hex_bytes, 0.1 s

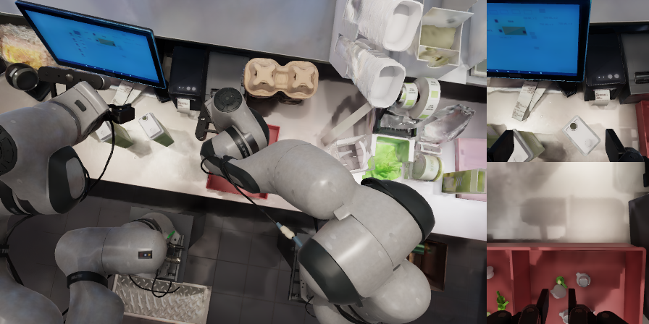R -47 1030 191, -3 100 -9, 21 9 97, 23. L -321 709 218, 5 89 46, 99 3 -16, 89. Camera 1104, 0 99 11, 100 0 0

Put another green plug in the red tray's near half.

8127FB8667FE7F87E8CFC80080080080080080000B
